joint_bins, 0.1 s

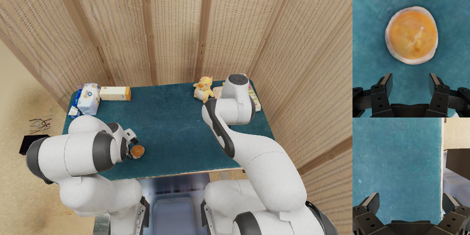R joints 1 -41 1 -154 0 113 45, 332 -241 318, 1 0 -100, -100 -2 -1, 85. L joints 11 -6 -7 -175 -5 170 13, 294 278 62, 1 0 -100, -76 -65 -1, 50. Camera -150 -21 1160, 53 0 -85, -2 -100 -1

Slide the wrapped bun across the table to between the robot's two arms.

128 128 128 128 128 128 128 255 126 133 128 131 135 129 119 150
